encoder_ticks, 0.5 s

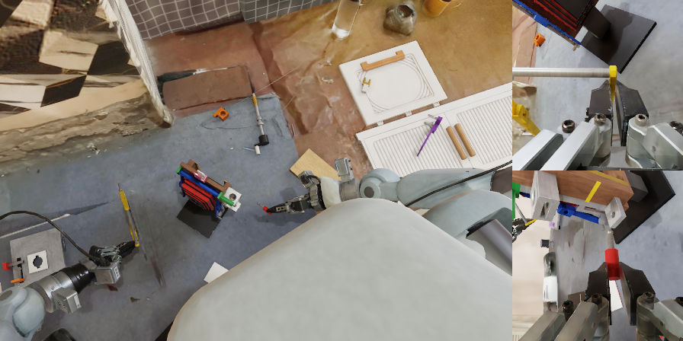R joints -76 30 -19 96 91 -8 -24, 249 -120 161, 37 78 -50, 7 -56 -83, 11. L joints 31 -24 49 -77 13 -45 11, 357 230 171, 16 -78 -60, -77 29 -58, 5. Camera 98 18 1202, 25 -15 -96, -52 -85 0
1189,2392,1837,3137,3084,1959,1778,11,2397,1775,2603,1174,2194,1541,2177,5

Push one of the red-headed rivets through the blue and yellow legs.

1293,2547,1801,2903,3089,1828,1517,0,2442,1782,2631,1149,1965,1530,2212,0
